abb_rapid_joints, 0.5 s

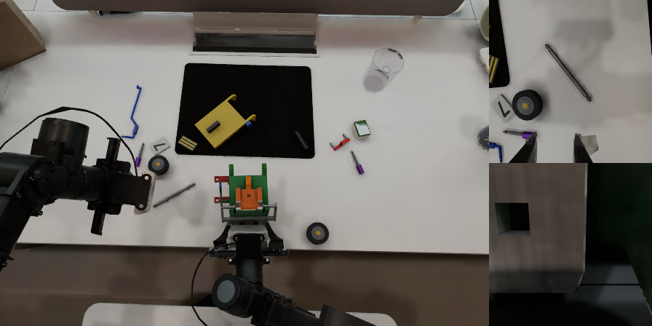R joints 70 116 39 44 63 30, 275 -10 31, 96 4 -26, 5 -100 1, 76. L joints -5 85 73 -62 18 93, 310 224 149, 20 -34 -92, -96 12 -26, 24. Camera 143 -4 756, 35 1 -94, 4 -100 0
T_ROB_R: MoveAbsJ [70.0,116.3,39.0,44.1,63.0,30.1], vmax, fine, tool0;
T_ROB_R: g_MoveTo 76.3;
T_ROB_L: MoveAbsJ [-5.3,85.2,73.1,-62.0,17.5,92.5], vmax, fine, tool0;
T_ROB_L: g_MoveTo 23.5;

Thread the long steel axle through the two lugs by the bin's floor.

T_ROB_R: g_MoveTo 36.1;
T_ROB_L: MoveAbsJ [6.6,81.3,46.5,-36.8,32.1,70.6], vmax, fine, tool0;
T_ROB_L: g_MoveTo 24.3;
